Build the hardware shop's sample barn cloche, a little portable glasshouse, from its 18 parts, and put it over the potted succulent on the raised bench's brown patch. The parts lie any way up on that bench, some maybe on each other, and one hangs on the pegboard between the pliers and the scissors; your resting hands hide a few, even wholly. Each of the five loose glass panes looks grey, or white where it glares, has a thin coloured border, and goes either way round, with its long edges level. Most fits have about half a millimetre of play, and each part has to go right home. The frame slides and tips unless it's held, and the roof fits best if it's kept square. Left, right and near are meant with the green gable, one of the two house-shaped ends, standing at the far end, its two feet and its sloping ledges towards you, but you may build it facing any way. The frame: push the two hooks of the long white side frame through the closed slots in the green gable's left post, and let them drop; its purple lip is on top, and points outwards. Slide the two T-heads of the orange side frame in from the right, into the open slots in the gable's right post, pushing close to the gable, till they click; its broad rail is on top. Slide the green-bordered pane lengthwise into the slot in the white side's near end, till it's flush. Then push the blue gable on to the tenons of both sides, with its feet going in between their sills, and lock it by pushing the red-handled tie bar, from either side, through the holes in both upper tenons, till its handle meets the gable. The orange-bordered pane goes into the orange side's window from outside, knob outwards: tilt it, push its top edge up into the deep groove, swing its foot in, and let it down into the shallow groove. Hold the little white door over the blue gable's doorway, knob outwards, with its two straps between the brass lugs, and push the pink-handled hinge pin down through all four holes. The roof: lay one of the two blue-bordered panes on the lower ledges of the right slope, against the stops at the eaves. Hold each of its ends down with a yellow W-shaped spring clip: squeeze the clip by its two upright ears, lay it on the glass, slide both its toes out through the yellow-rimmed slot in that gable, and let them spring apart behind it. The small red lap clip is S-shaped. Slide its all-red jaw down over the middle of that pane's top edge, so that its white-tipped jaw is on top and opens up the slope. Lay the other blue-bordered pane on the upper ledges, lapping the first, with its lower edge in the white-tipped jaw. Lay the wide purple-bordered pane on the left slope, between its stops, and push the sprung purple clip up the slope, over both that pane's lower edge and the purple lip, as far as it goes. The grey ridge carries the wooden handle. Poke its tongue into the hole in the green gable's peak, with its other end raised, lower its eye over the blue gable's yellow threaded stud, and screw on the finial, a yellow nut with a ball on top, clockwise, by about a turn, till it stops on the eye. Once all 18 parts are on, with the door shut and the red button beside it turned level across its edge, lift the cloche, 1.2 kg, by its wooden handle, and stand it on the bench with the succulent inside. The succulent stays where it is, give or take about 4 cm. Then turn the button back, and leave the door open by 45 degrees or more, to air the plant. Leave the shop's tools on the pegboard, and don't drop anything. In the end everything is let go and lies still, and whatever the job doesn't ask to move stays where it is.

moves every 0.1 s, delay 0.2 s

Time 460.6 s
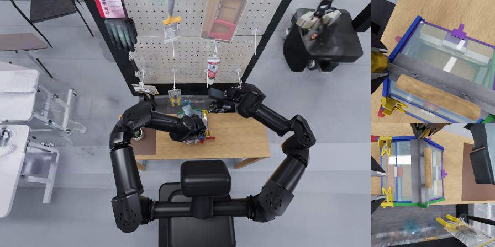C572 R536766358450587497494500600025e614707295 L514786324499600499591501541026e446683307

L500500500500514500500e508490500
L500500501500515500500e510488499
L500500501500516500500
L500500501500516500500
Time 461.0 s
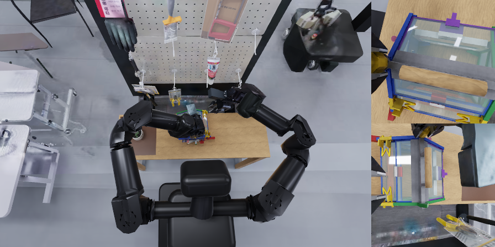C572 R536766358450587497494500600025e614707295 L514786324500600499598501522026e447680307

L500500501500515500500
L501500501500515500500e512491499
L501500501500514500500e514490499
L501500501501512501500
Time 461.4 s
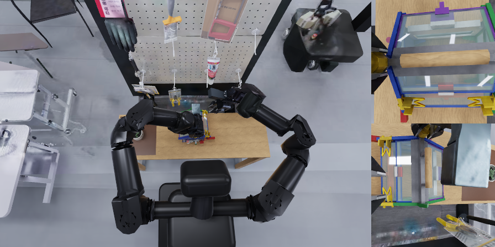C572 R536766358450587497494500600025e614707295 L514786324500600498600500499026e449678307

L501500501501510500500
L501500500500509500500
L501500500500507500500
L501500500500506500500
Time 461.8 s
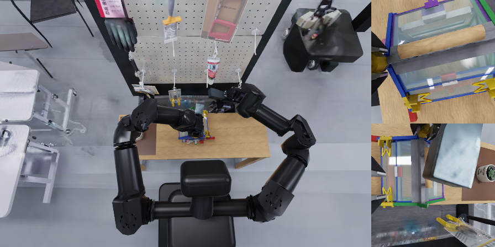C572 R536766358450587497494500600025e614707295 L514786325500600499599500483027e454675306

L501500500500506501500
L501500500500506501500
L501500500500503500500
hold
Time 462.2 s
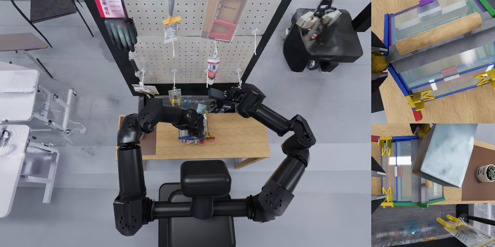C572 R536766358450587497494500600025e614707295 L514786325499600499597501475028e458672306

hold
hold
L501500499500501500522
L501500499500501500522
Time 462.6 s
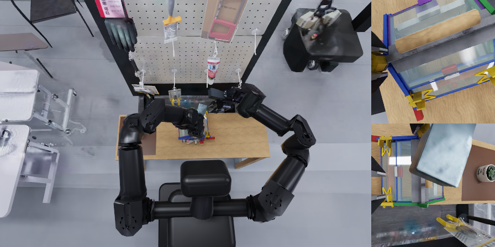C572 R536766358450587497494500600025e614707295 L514786325499600499597501475030e459671305

L501500499500500500516
hold
L501500498
L501500497
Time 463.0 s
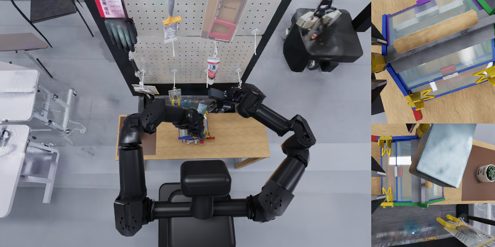C572 R536766358450587497494500600025e614707295 L514786325499600500597501475049e460670305

L501500497
L501500498
hold
L501500498
L500500498
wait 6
L501494499500496500500
L501488499500492500500
L500485501500490500500
L500484502500489500500e484497500
